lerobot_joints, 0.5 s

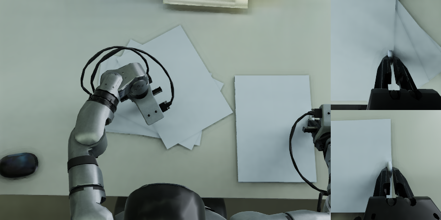R joints -28 -79 60 30 88 10 19, 261 -389 22, 57 2 -82, 2 -100 -1, 9. L joints -78 26 -79 59 8 -41 -71, 302 71 18, -19 -10 -98, -50 86 1, 8. Camera 109 11 992, 18 0 -98, 2 -100 0
{"right_j1.pos": -27.6, "right_j2.pos": -79.2, "right_j3.pos": 60.5, "right_j4.pos": 30.1, "right_j5.pos": 88.4, "right_j6.pos": 9.5, "right_j7.pos": 18.6, "right_grip.pos": 11, "left_j1.pos": -77.7, "left_j2.pos": 26.3, "left_j3.pos": -78.7, "left_j4.pos": 59.5, "left_j5.pos": 8.2, "left_j6.pos": -40.9, "left_j7.pos": -70.8, "left_grip.pos": 11}

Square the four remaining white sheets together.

{"right_j1.pos": -27.6, "right_j2.pos": -79.2, "right_j3.pos": 60.5, "right_j4.pos": 30.1, "right_j5.pos": 88.4, "right_j6.pos": 9.5, "right_j7.pos": 18.6, "right_grip.pos": 0, "left_j1.pos": -78.6, "left_j2.pos": 31.2, "left_j3.pos": -77.6, "left_j4.pos": 48.8, "left_j5.pos": 5.8, "left_j6.pos": -34.5, "left_j7.pos": -74.7, "left_grip.pos": 0}
